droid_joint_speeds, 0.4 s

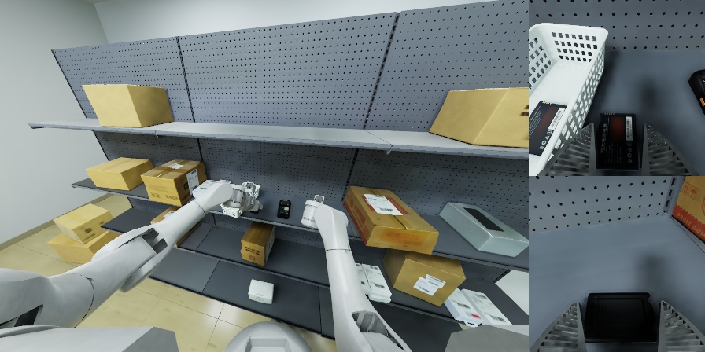R joints -64 12 -2 -111 25 -63 -53, 492 -252 18, 64 -33 -69, -46 -89 0, 93. L joints 32 27 42 -87 -66 52 32, 592 73 26, 68 -20 -71, -28 -96 0, 57. Base. Camera -106 26 592, 89 0 -46, 0 -100 0

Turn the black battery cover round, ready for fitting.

[0.00, 0.00, 0.00, -0.01, 0.00, 0.00, 0.00, 0.42, 0.00, 0.00, 0.00, 0.00, 0.00, 0.00, 0.00, 0.52, 0.000, 0.000, 0.000]
